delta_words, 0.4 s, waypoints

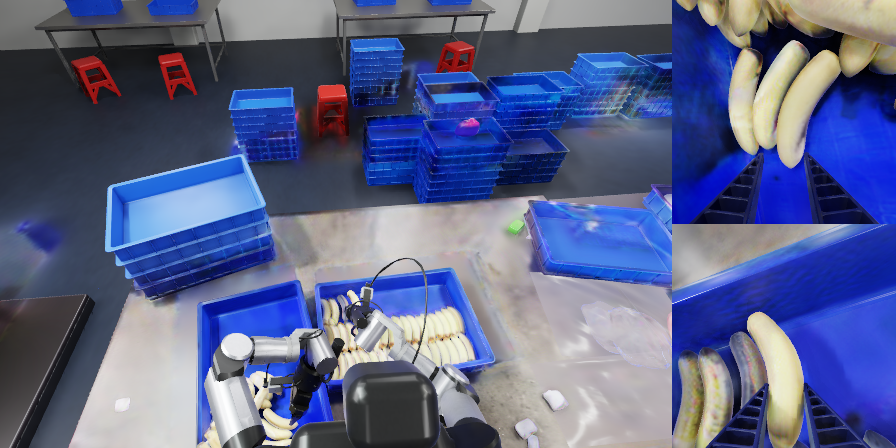R 73 1197 708, -12 66 74, 97 24 -5, 31. L -154 1200 320, -40 83 -40, -5 42 91, 37. Camera 1253, -1 71 70, 100 1 0

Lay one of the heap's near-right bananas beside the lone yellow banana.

R left 2 down 32 away 4 tipaway 0 close 14 L left 3 down 31 near 5 tipnear 1 tipleft 1 close 1
